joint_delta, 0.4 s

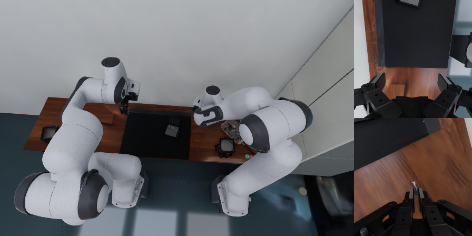R joints 27 4 -3 -151 -1 155 -87, 392 -132 91, 1 -1 -100, 92 -38 1, 7. L joints 0 -41 -1 -154 1 113 44, 330 309 311, 1 2 -100, -100 0 -1, 85. Camera -178 17 1156, 47 3 -88, 7 -100 1

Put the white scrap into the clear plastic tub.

R398392410387483502467493 L500500500500500500500501
